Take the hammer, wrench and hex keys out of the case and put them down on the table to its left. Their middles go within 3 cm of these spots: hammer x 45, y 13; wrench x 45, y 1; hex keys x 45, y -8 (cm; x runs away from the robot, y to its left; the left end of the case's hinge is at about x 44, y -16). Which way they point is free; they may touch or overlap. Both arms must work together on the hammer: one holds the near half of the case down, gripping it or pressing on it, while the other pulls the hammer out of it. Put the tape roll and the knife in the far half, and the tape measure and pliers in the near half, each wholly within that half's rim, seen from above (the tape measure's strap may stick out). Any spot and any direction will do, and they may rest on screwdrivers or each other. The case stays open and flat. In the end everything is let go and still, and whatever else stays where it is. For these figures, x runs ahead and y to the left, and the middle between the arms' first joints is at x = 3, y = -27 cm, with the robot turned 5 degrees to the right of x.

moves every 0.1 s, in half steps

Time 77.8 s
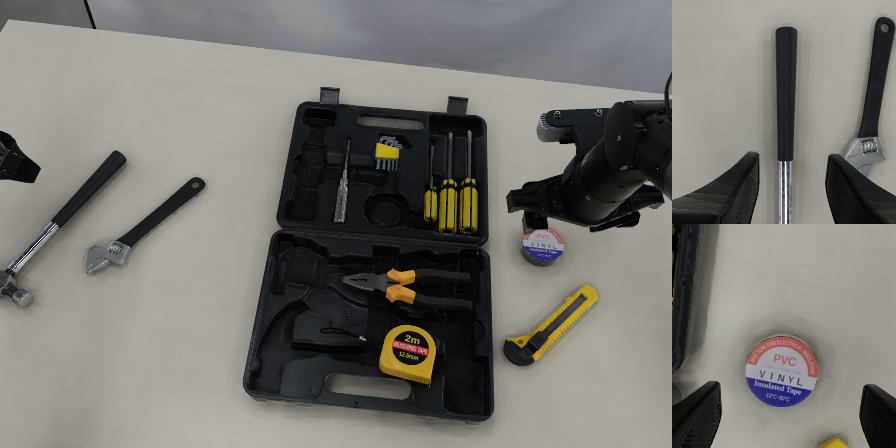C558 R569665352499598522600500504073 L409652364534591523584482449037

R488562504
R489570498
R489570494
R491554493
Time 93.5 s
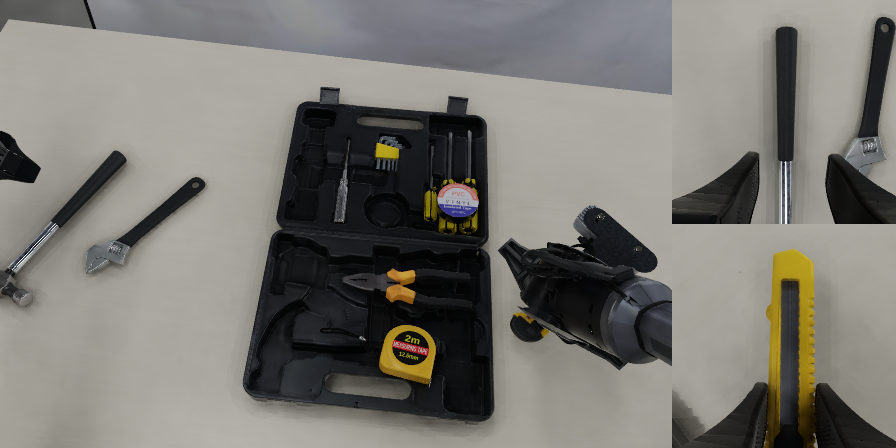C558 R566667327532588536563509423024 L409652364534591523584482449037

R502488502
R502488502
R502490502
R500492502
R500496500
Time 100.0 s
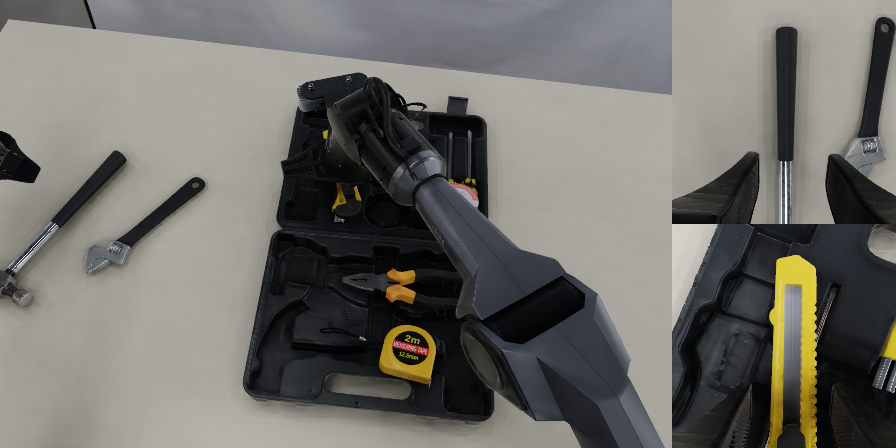C558 R504671376491591540597499523041 L409652364534591523584482449037

R500472500502500502500
R503448506507498503524
R508424511513496506524
R517432516515480506511
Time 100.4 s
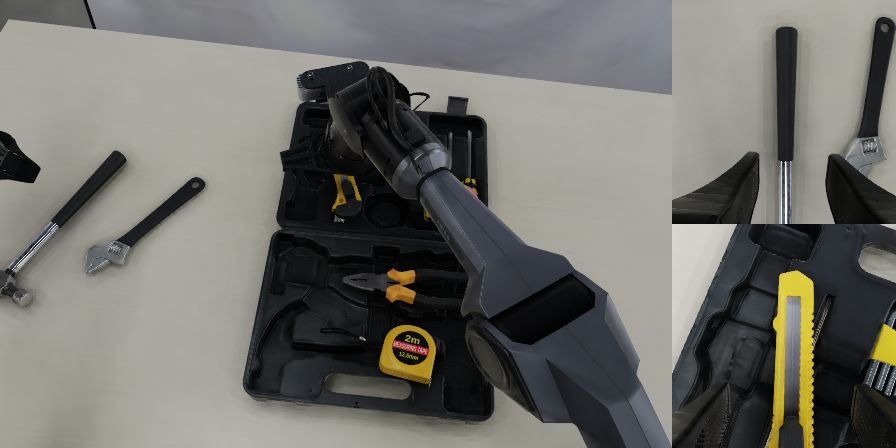C558 R504665377489590543597500525064 L409652364534591523584482449037

R528452522517468503500
R539476528516460501500
R543488529516456499500
R543492529516456499500
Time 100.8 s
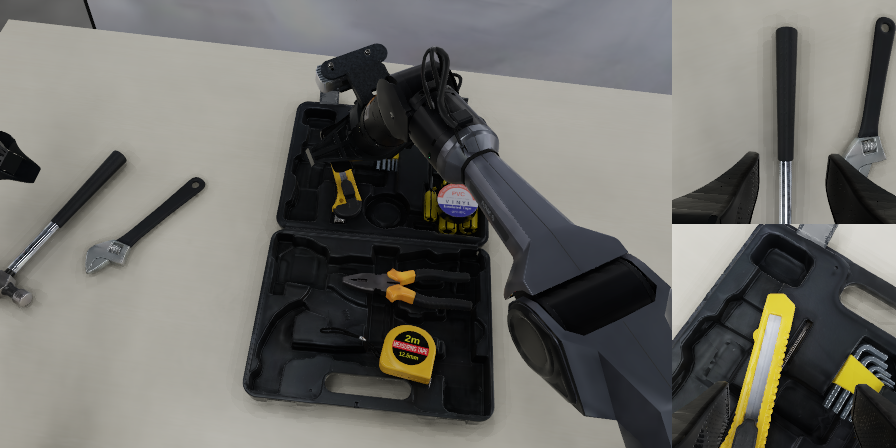C558 R509662380478586545589499545064 L409652364534591523584482449037

R541488530516454501500
R537490526518454501500
R534494523518454501500
R526506520514466500500
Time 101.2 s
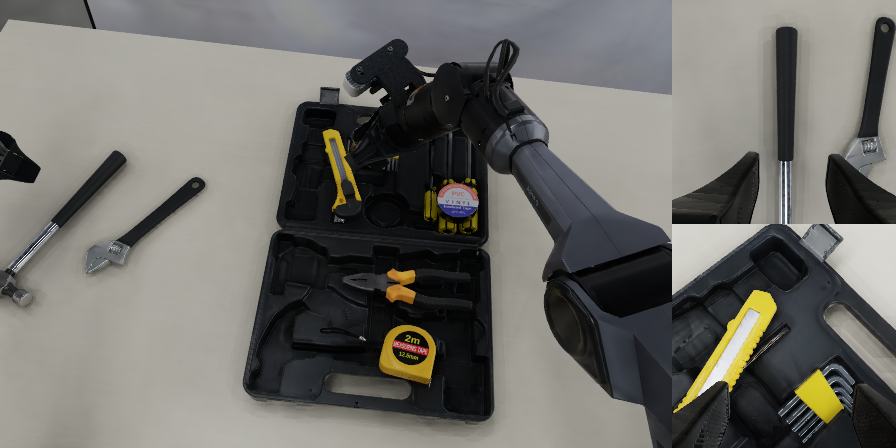C558 R515662384466583544575495566064 L409652364534591523584482449037

R519514515510478500500
R514522512506488501500
R511526508504492501500
R511524506
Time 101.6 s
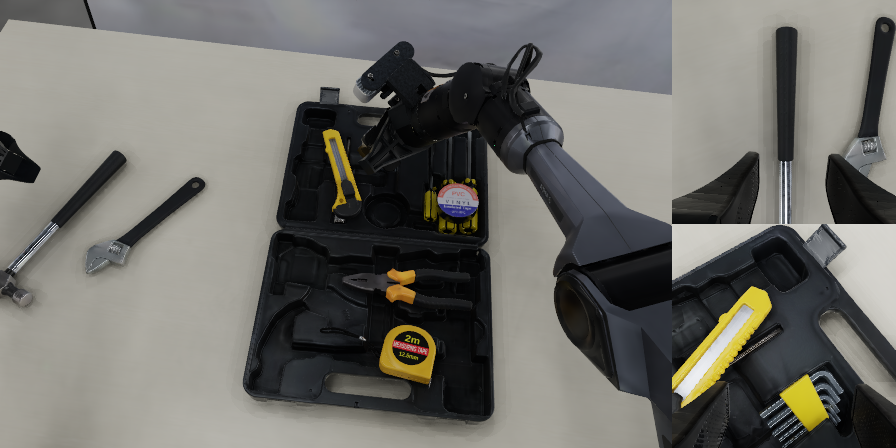C558 R516664385461581544569493573064 L409652364534591523584482449037

R511522504
R509522505
R509524505
R509526505
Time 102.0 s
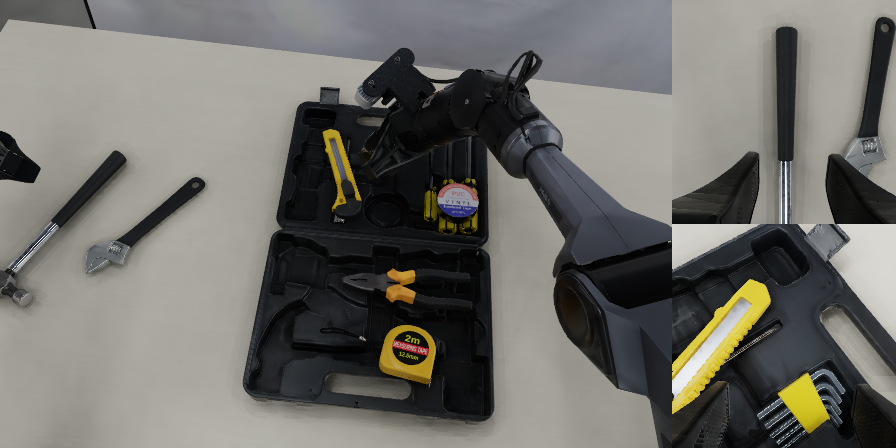C558 R517666386461581544568493573064 L409652364534591523584482449037

R509522503
R509514503
R509508503
R509506503
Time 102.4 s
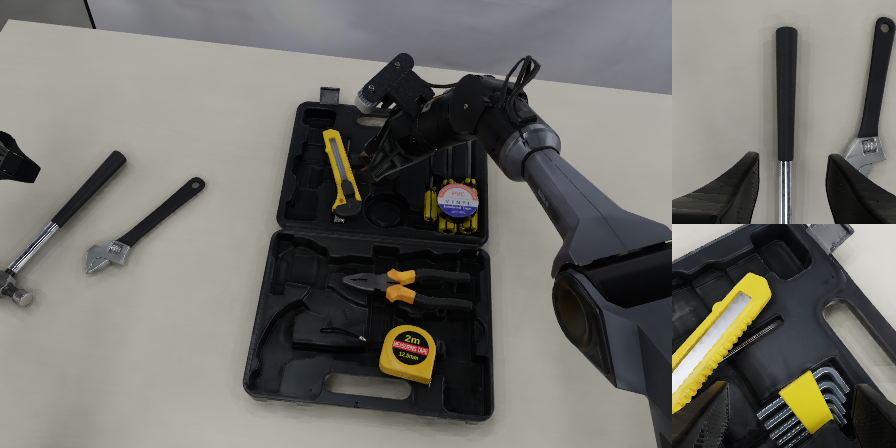C558 R517668386461581544568493573064 L409652364534591523584482449037

R509506503
R509506503
R507506503
R504504501
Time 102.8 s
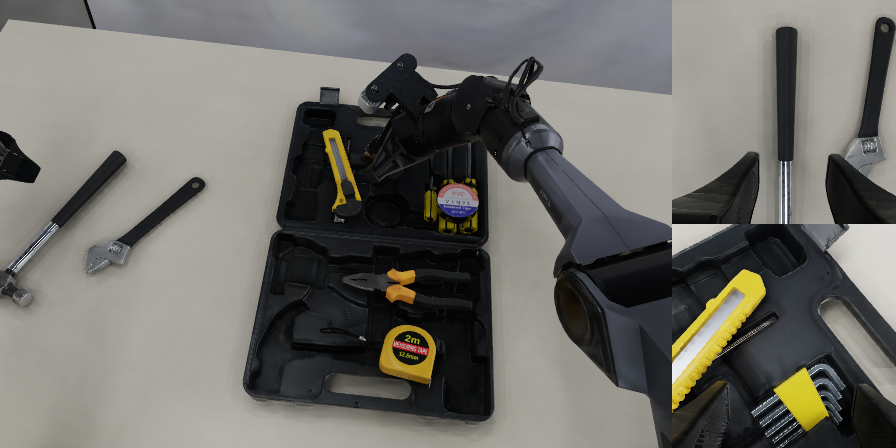C558 R518668386461580545568493573064 L409652364534591523584482449037

hold
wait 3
R500506502
R503510504
R503514504
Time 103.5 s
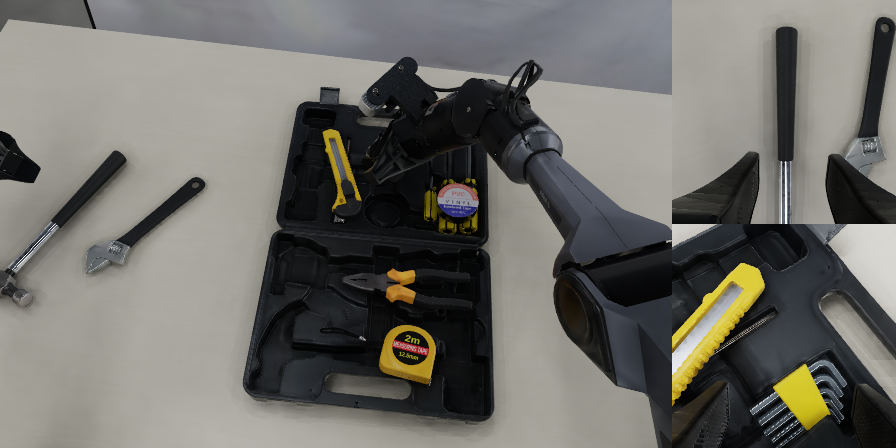C558 R518670386461581544568494573064 L409652364534591523584482449037

R503510506
R501504506
R501500504
R499494504
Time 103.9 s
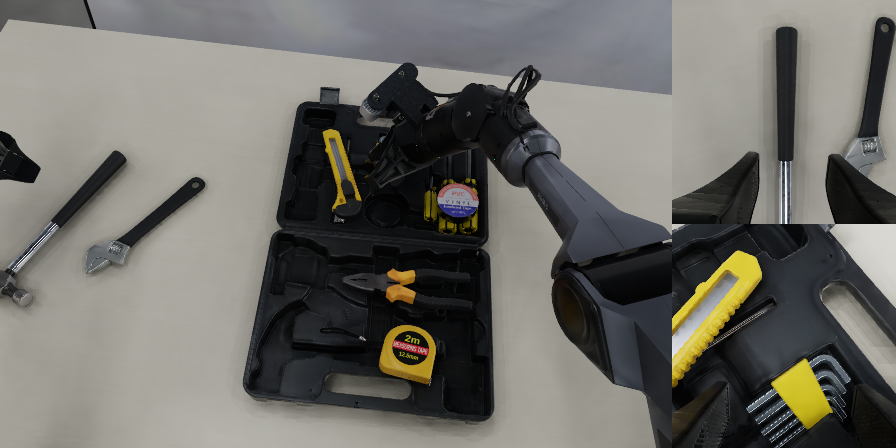C558 R518672386461581544568494573064 L409652364534591523584482449037

R499492504
R499492504
R499492504
R499498504
R498506502
R498512502
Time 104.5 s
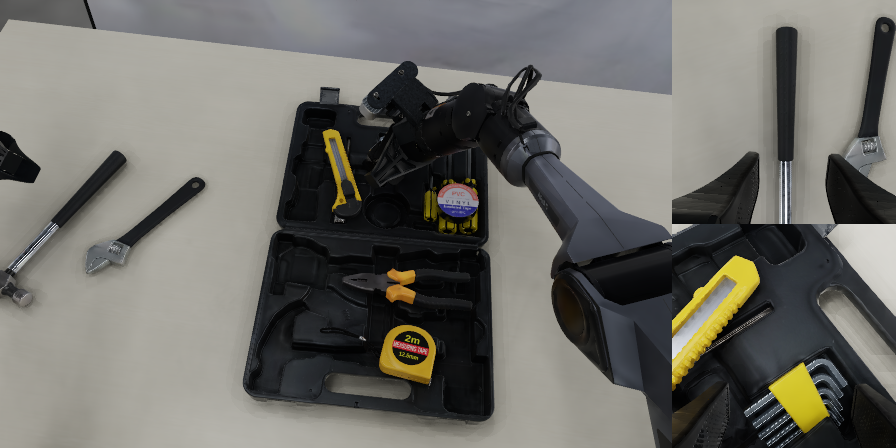C558 R518672387461580545569493572064 L409652364534591523584482449037

R500516500
R500520498
R500520498
R499522496
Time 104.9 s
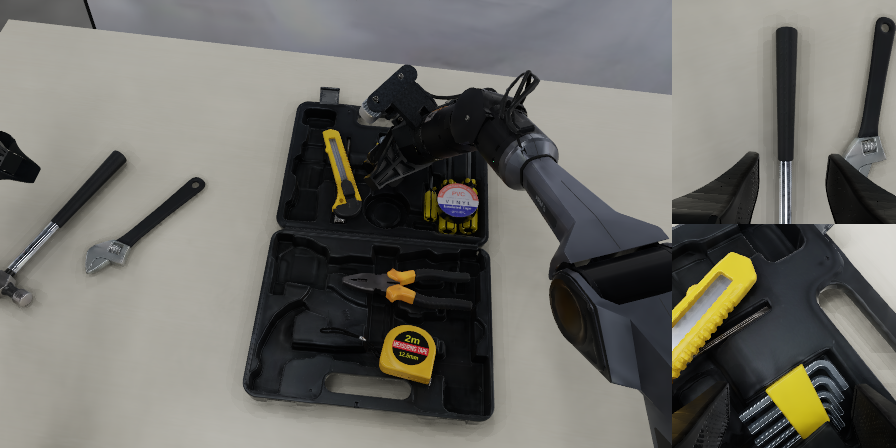C558 R518674387461580545569493572064 L409652364534591523584482449037

R499522496
R501524496
R501524496
R501522494
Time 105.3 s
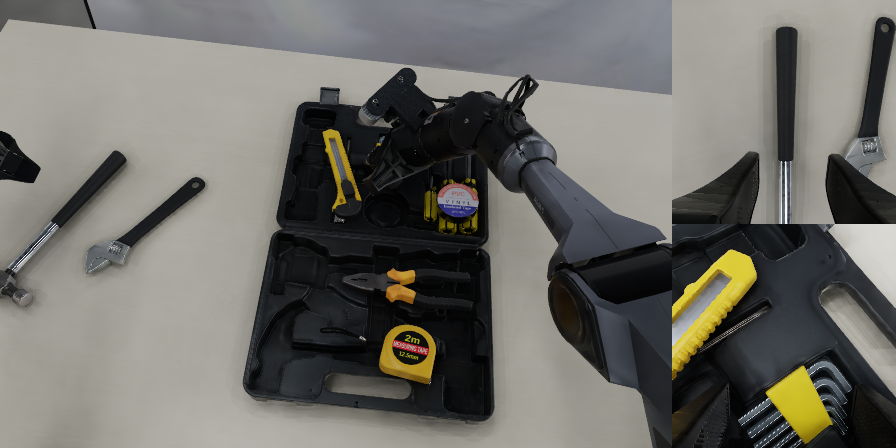C558 R518675387460579546569493572064 L409652364534591523584482449037

R503522493
R503520493
R503520493
R503520493
R503520493
R503520493
R503518493
R503518493
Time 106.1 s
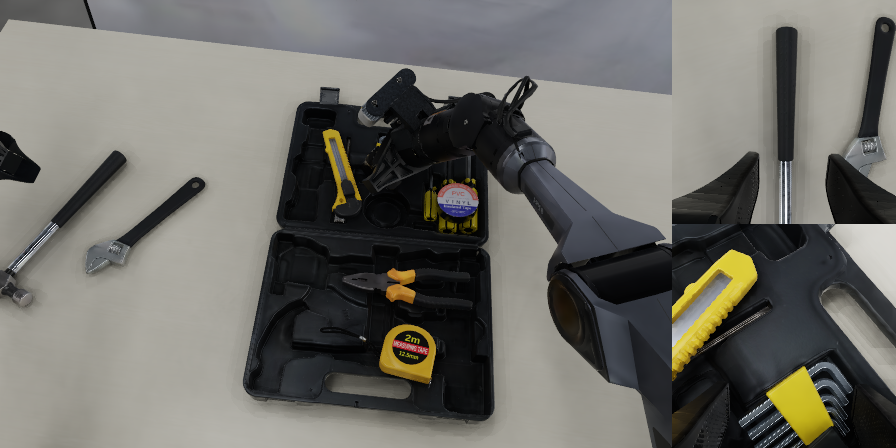C558 R518675387460579546568492572064 L409652364534591523584482449037

R503516493
R503516493
R503516493
R503516493
R503516493
R503516493
R503514493
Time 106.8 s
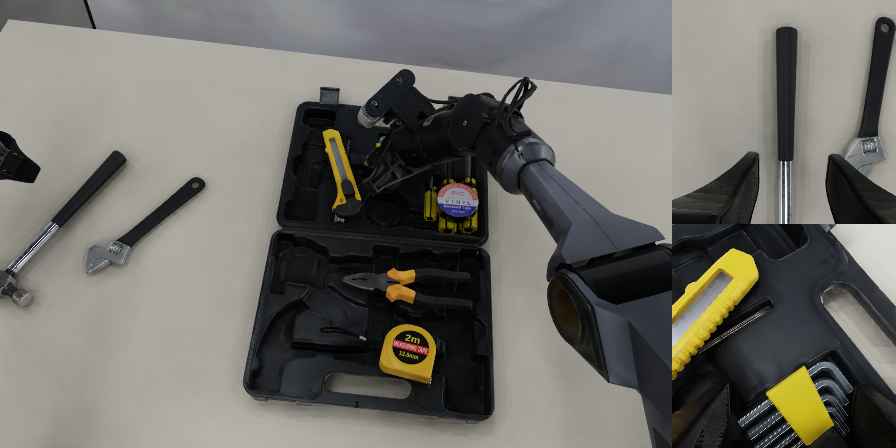C558 R517675387460579546568492573064 L409652364534591523584482449037

R503514495
R503512495
R503512495
R503512495
R503512495
R503510495
R503510495
R503510495
R501510496
R502508498
R501508496
R501508496
R502508498
R502508498
R501508496
R502506498
R502506498
R502508498
R500502502498500500495
R499496508498500500495
R497496507498500498488
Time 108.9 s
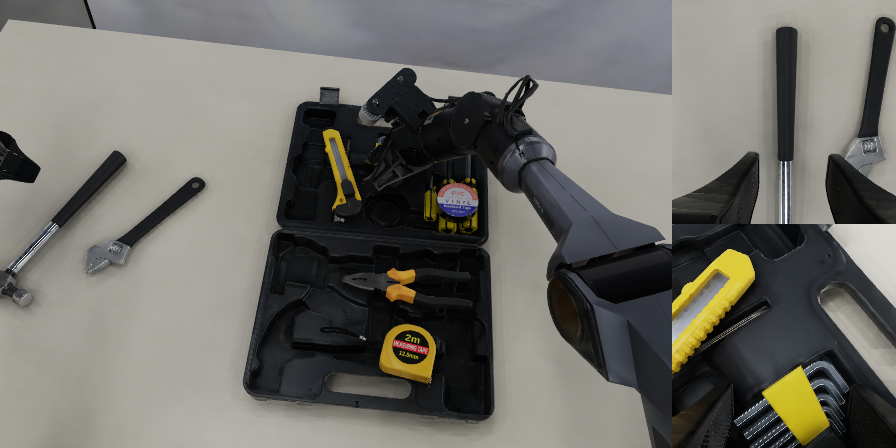C558 R518675388460580545568493573060 L409652364534591523584482449037

R497498505498500500488
R496498503500500500488
R496498503502502500494
R496498503502502500494
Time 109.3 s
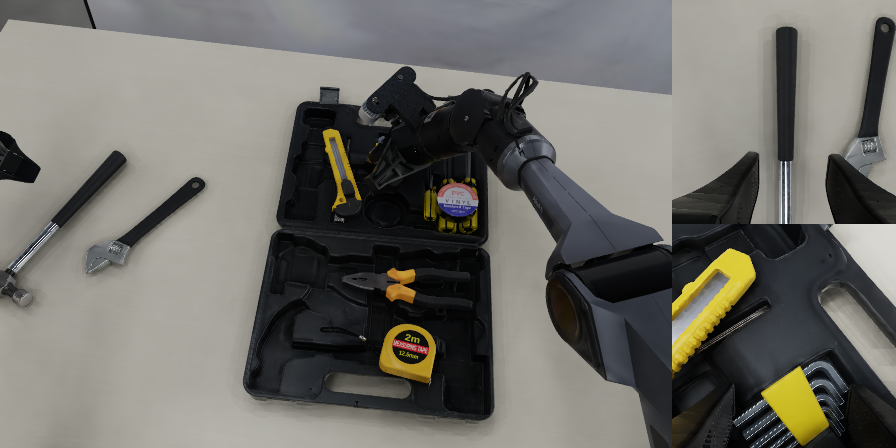C558 R518675388460580545568494573059 L409652364534591523584482449037

R497494505502502500494
R495490507504502499504
R495484507
R493478509506502501500
R494472511506502501500
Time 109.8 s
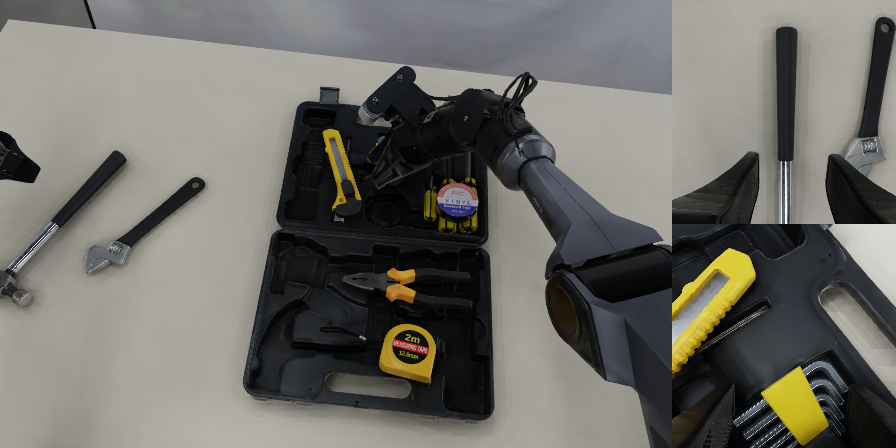C558 R518675388460580545568493573059 L409652364534591523584482449037

R494464513509502503500
R492452515511502502500
R491440520514500502500
R491426522517500503500
R489412522519500505500
R489406522519500505500
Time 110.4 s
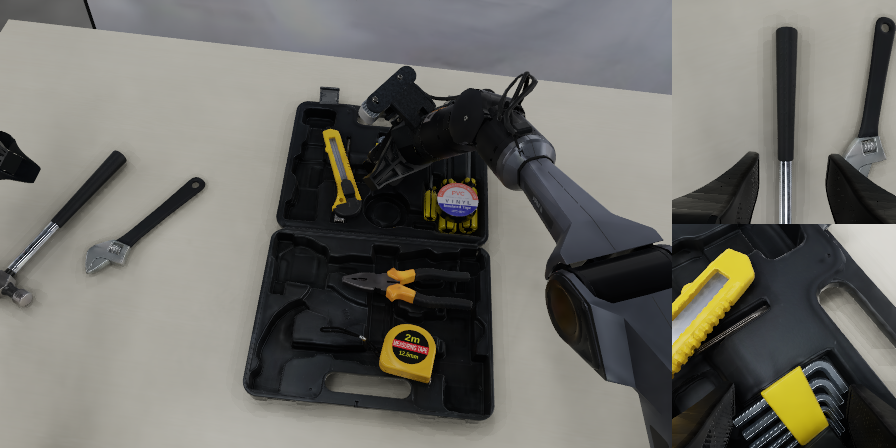C558 R518675388460580545569494572059 L409652364534591523584482449037

R489400522521500505500
R489402522521498503500
R489404522521498503500
R488404524521498503500
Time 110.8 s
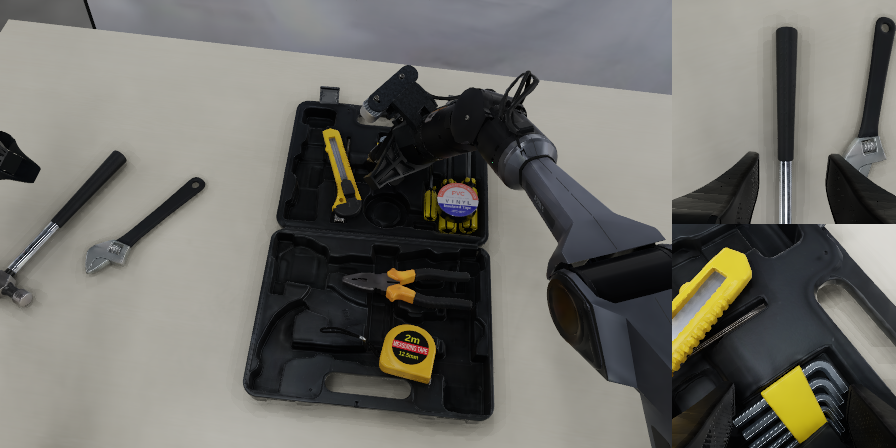C558 R518674388460580544569494572059 L409652364534591523584482449037

R487404522521498503500
R488404524523498502500
R486404525523496502500
R487416520521496503500
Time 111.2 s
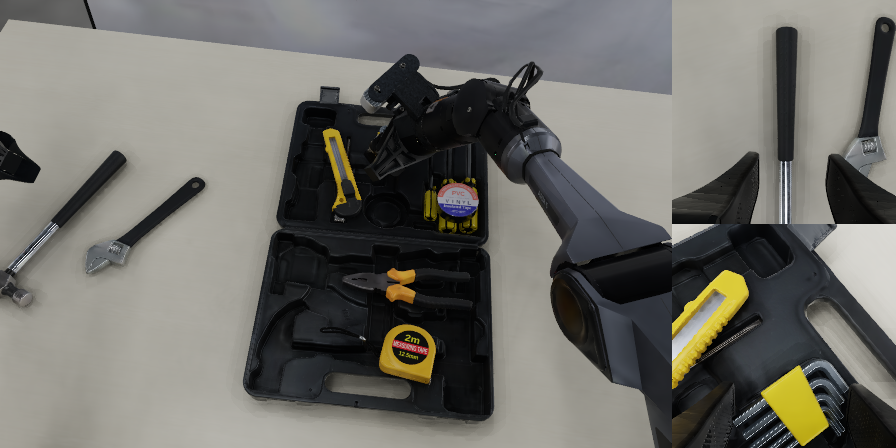C558 R518668389460578548569491572059 L409652364534591523584482449037

R488440516515498504500
R491472508509498503500
R494494503
R494502501
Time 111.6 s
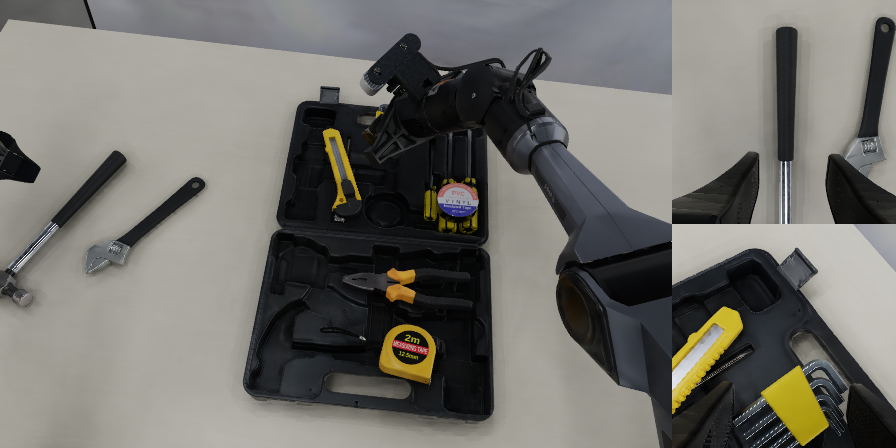C558 R517662391459575552568488572058 L409652364534591523584482449037

R496504499
R496504499
R498504498
R498506498
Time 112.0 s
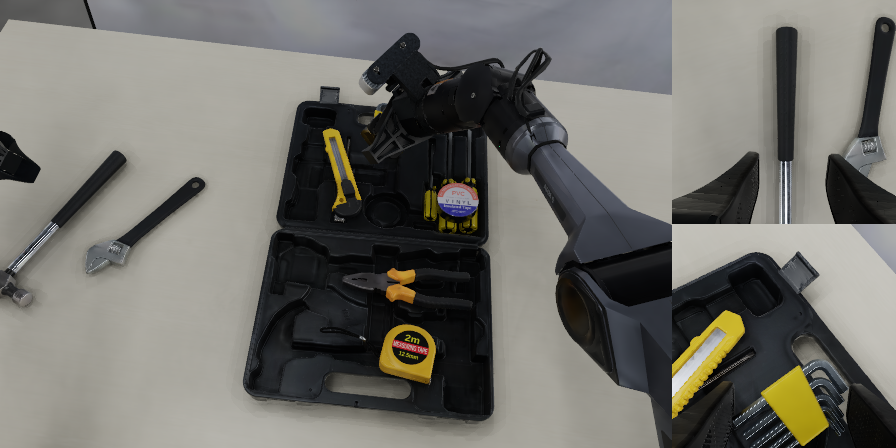C558 R517662391459575552569488572058 L409652364534591523584482449037

R500506498
R500506498
R502506498
hold
hold
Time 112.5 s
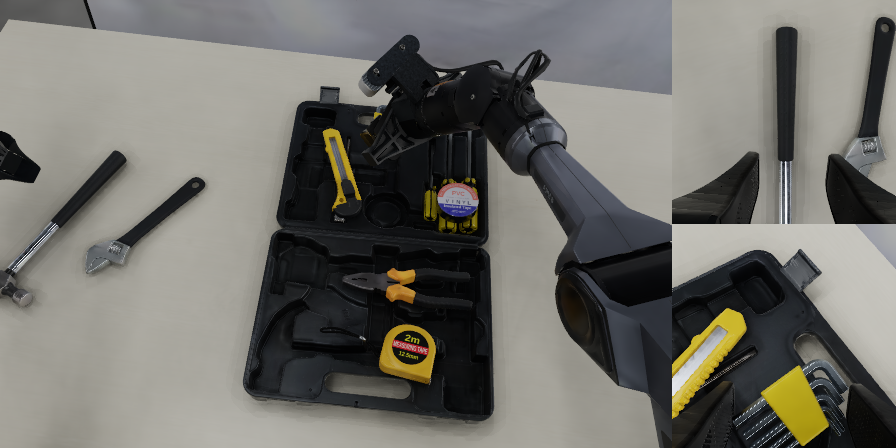C558 R517663391459575551568488572058 L409652364534591523584482449037

hold
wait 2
R487500494
R473500486498502498500
R451498473
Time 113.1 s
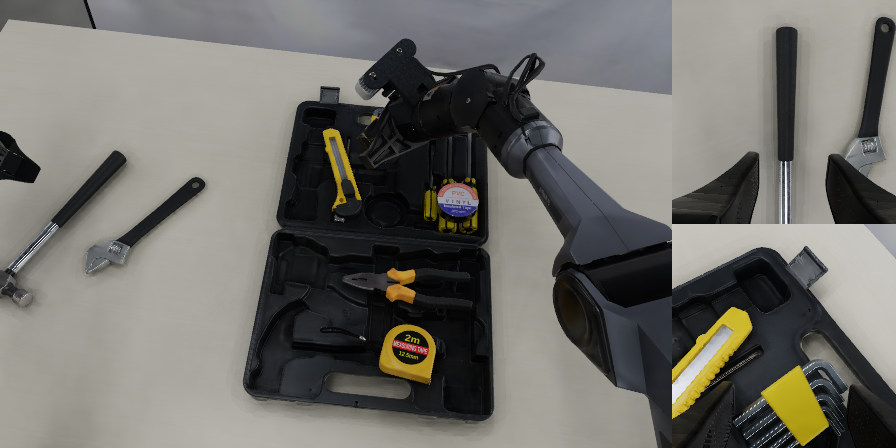C558 R515664390459576551569489572058 L409652364534591523584482449037

R435494464498502498500
R440490467
R438490467500502498500
R438490465
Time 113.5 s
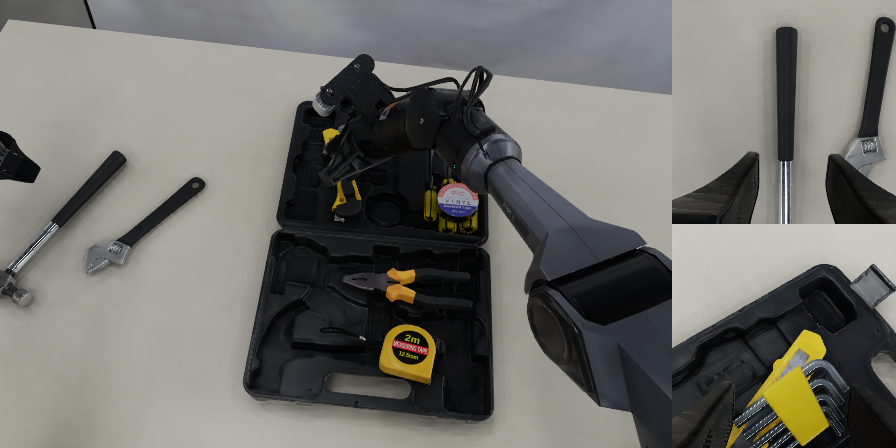C558 R503664383459577549569491572058 L409652364534591523584482449037

R435492464500506498500
R456490477
R451490475
R447490472500504498500
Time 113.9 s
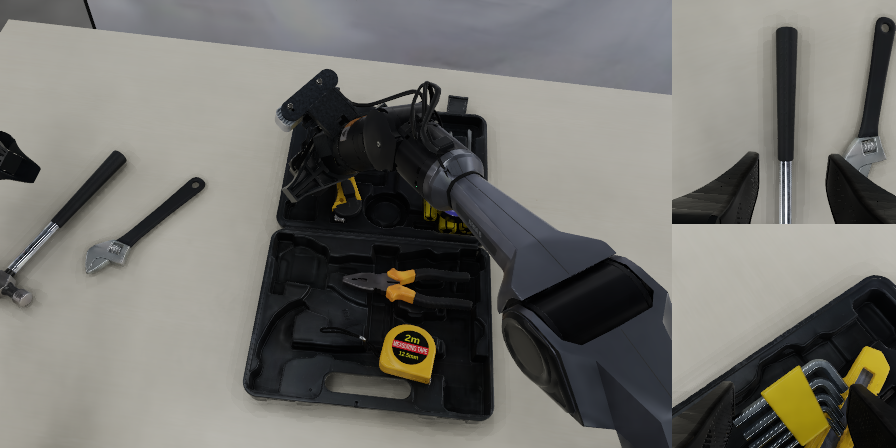C558 R493665377461578549570491571058 L409652364534591523584482449037

R436490466
R454488477
R449488474500502498500
R443488473
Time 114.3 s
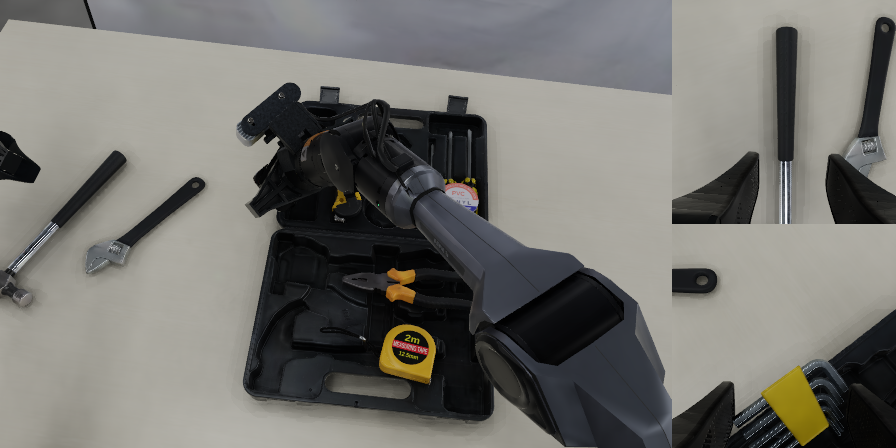C558 R483664372461578549570491570058 L409652364534591523584482449037

R436492468500504498500
R455502475
R455508471495504497500
R449508470495504495500
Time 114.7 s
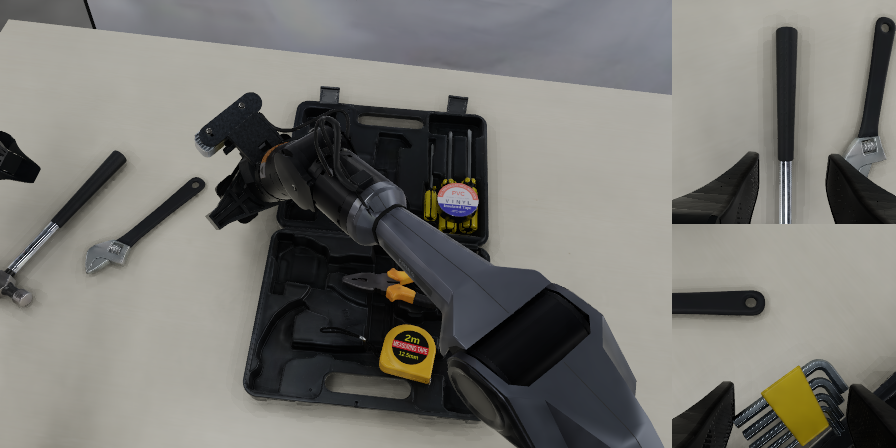C558 R473663366461578549571492570058 L409652364534591523584482449037

R440506465495506495500
R457506472497504494500
R459522474
R459536474
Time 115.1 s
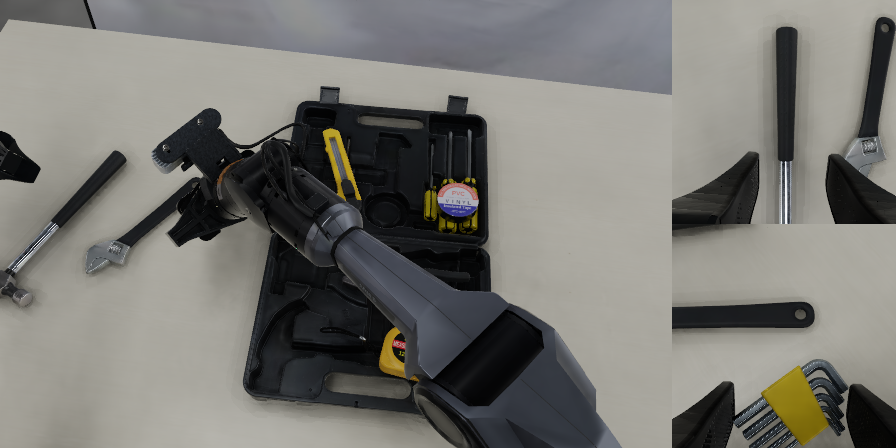C558 R463664361462579548572492569058 L409652364534591523584482449037

R464540479499504496500
R478546487497504496500
R493544495
R505540503
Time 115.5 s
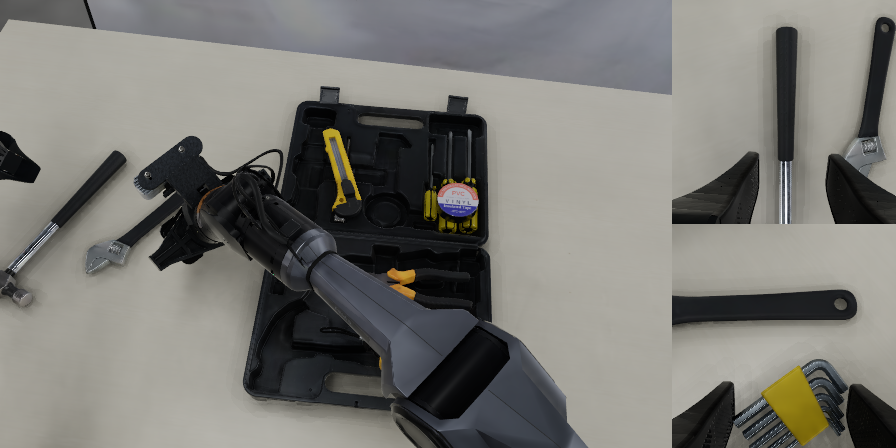C558 R459671357463581546572493569058 L409652364534591523584482449037

R509534509
R508530509
R508524509
R507522507
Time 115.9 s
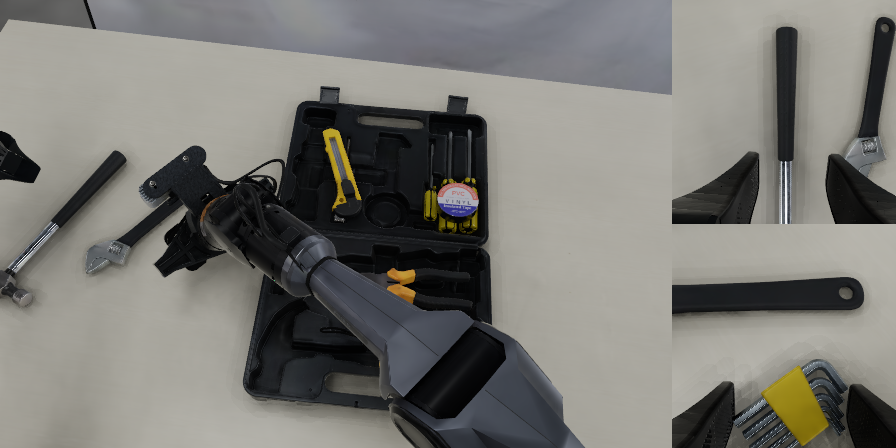C558 R459675357463581547572493569058 L409652364534591523584482449037

R507522507
R507524507
R507524507
R507518507
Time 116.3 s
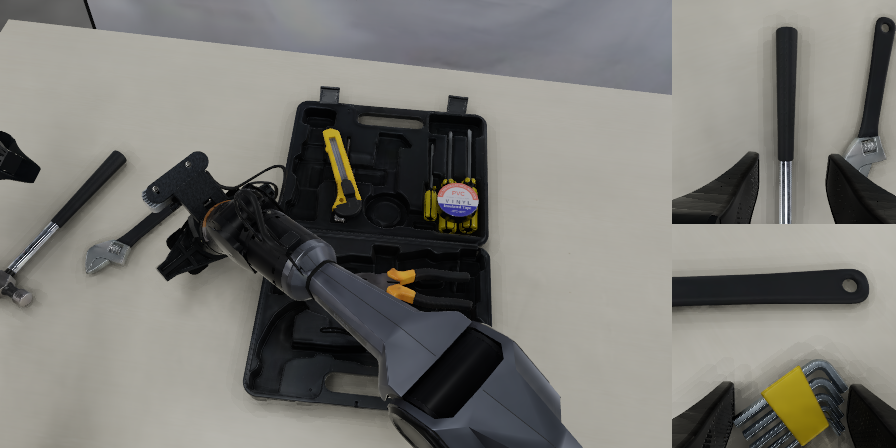C558 R459677357463580547573493569058 L409652364534591523584482449037

R507512505
R507508507
R507506505
R507506505
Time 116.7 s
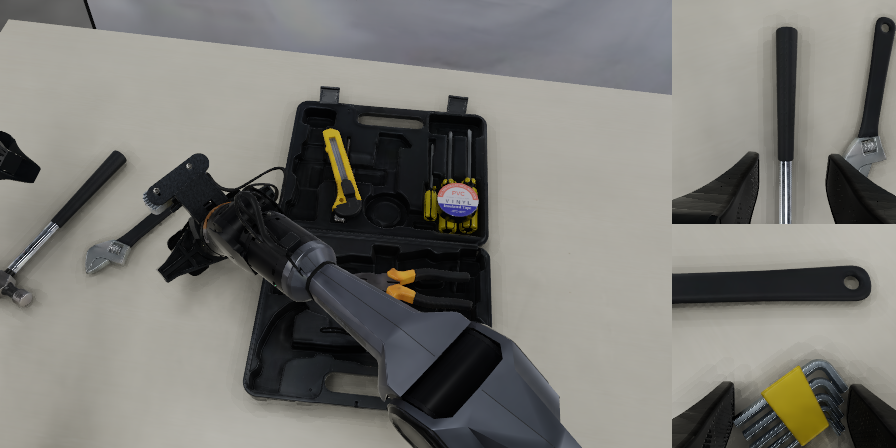C558 R459678357463580547573493568058 L409652364534591523584482449037

R507506505
R507506505
R505506503
R504506501
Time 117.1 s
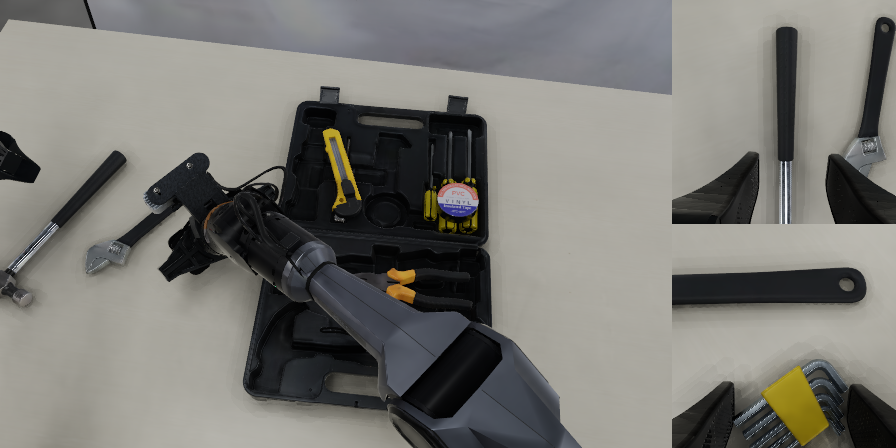C558 R459678358464580548573492568058 L409652364534591523584482449037

R504506501
R502506502
R502504500
R502504500
R504504499
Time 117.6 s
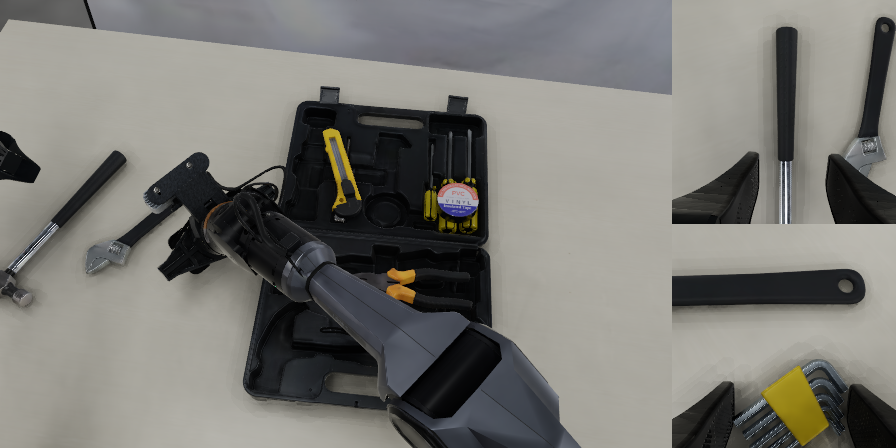C558 R459678358464580548573492568058 L409652364534591523584482449037

R504504499
R502504500
R502504500
R502504500
R502504500
R502504500
hold
R502502500500500498514
R502502500500500498510
hold
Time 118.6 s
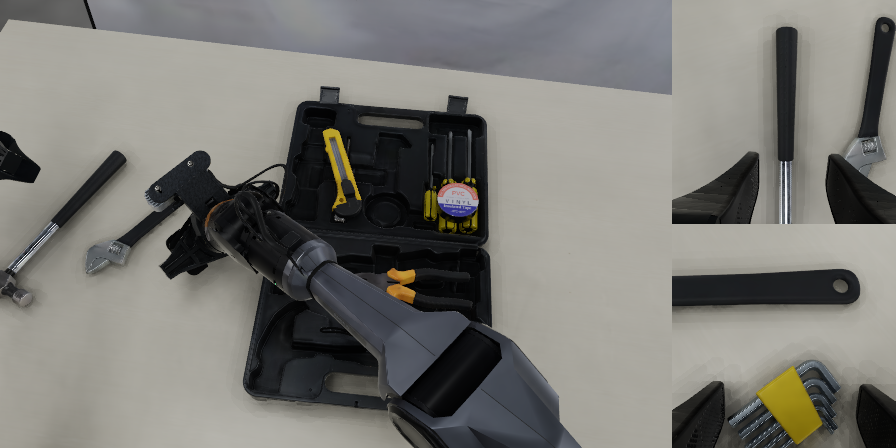C558 R460678359464580548573491568069 L409652364534591523584482449037

R497502496
R499504496
R499502496
R498488498502500502500
R496472499
R501438494505500505500
R506406487509500509500
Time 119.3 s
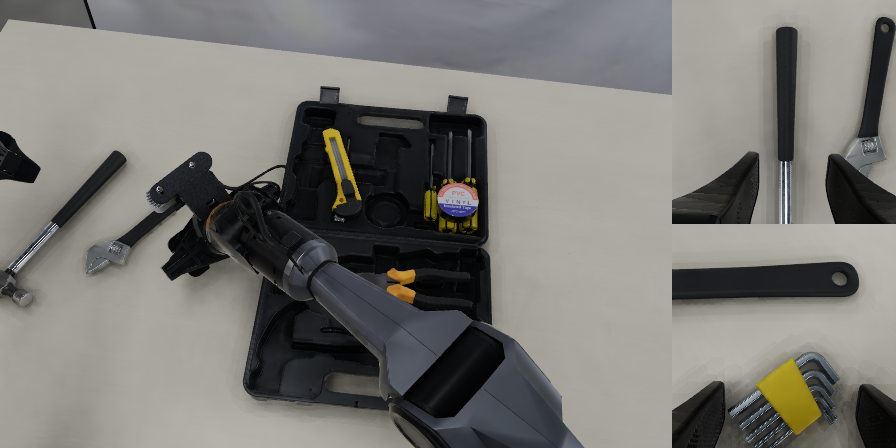C558 R461677357466581547573491568068 L409652364534591523584482449037

R529384465509498509500
R544366448512498512500
R549372441512498512500
R550384445510500513500
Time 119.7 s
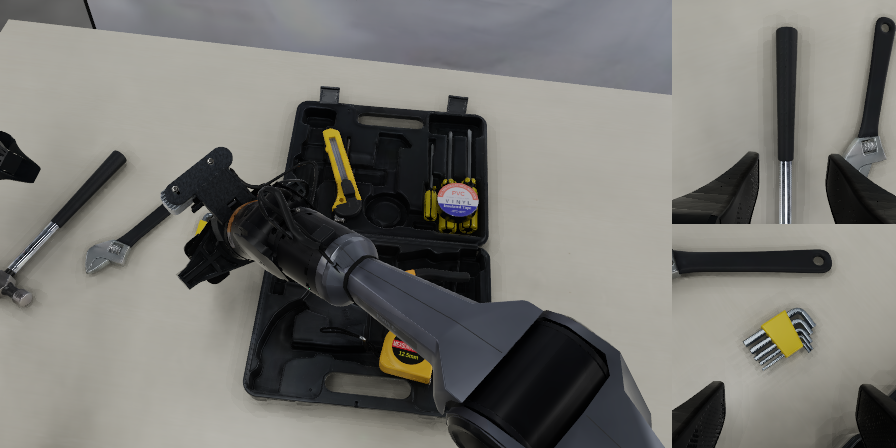C558 R470663348466581548573490568068 L409652364534591523584482449037

R536408462510500513500
R524426474508500511500
R509444491508500511500
R500456502508500509500
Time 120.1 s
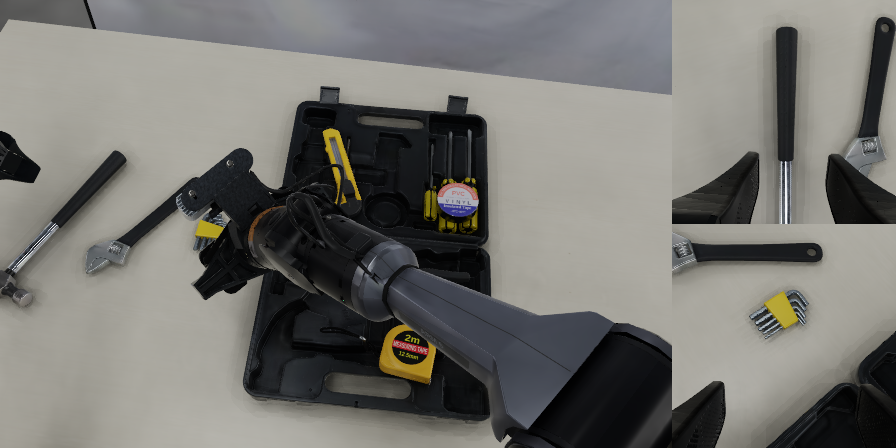C558 R475656342465580549573491568068 L409652364534591523584482449037

R495462507508500509500
R495464509508500509500
R495464509508500509500
R493462509508500509500
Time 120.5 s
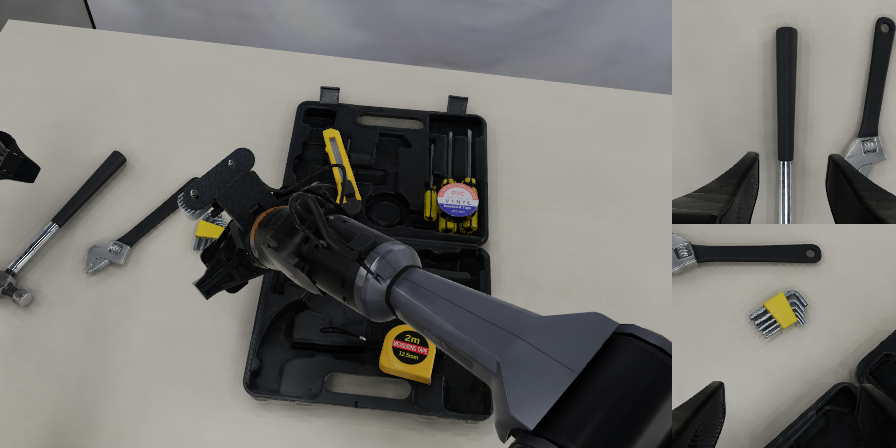C558 R475655342464579549573491568068 L409652364534591523584482449037

R493466507508500509500
R495478505505500505500
R496490503
hold
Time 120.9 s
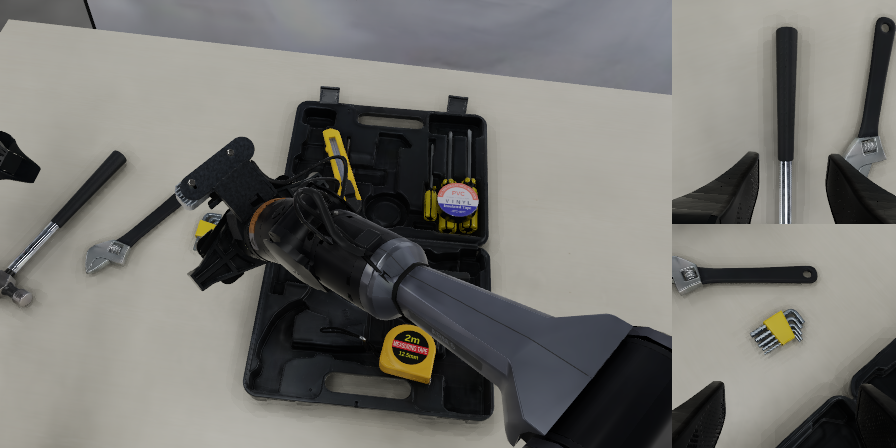C558 R475651343461577551573491568068 L409652364534591523584482449037

hold
hold
hold
hold
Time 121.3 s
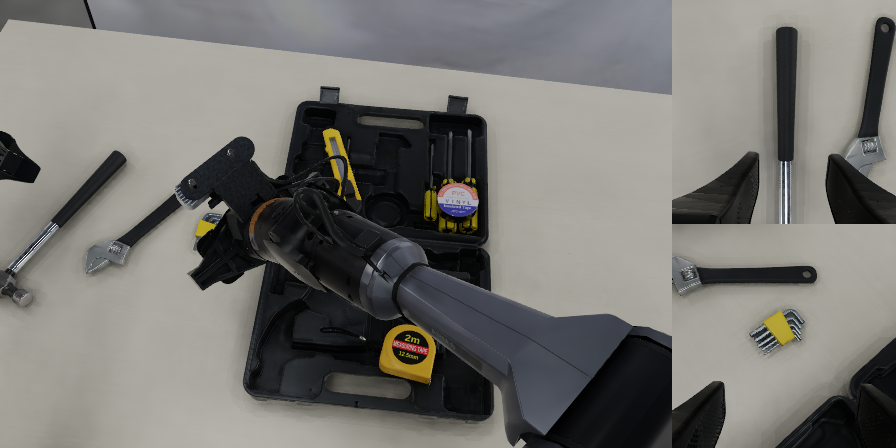C558 R475651343461577551573491568068 L409652364534591523584482449037

hold
hold
hold
hold
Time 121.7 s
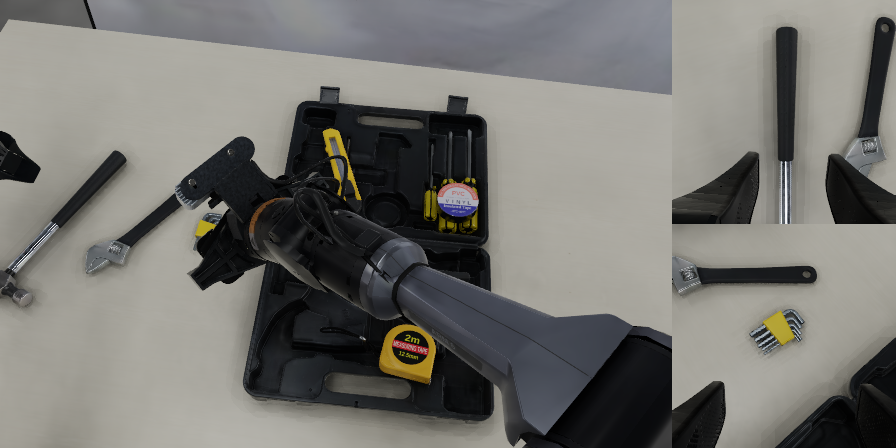C558 R475651343461577551573491568068 L409652364534591523584482449037

hold
hold
hold
hold
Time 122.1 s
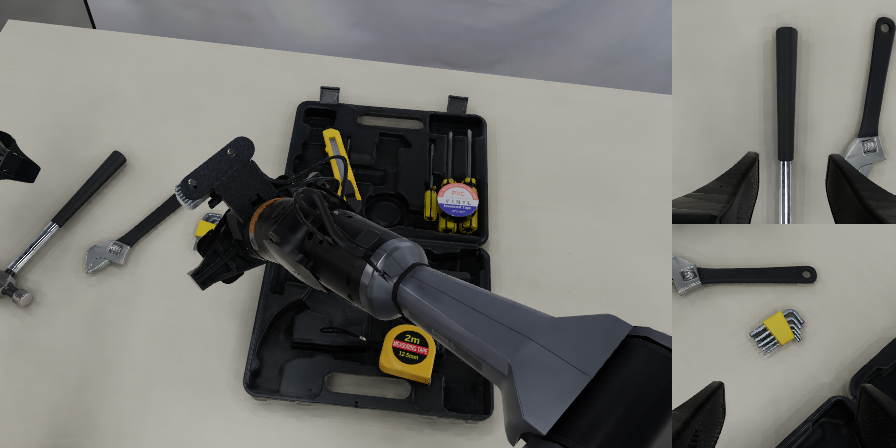C558 R475651343461577551573491568068 L409652364534591523584482449037

done
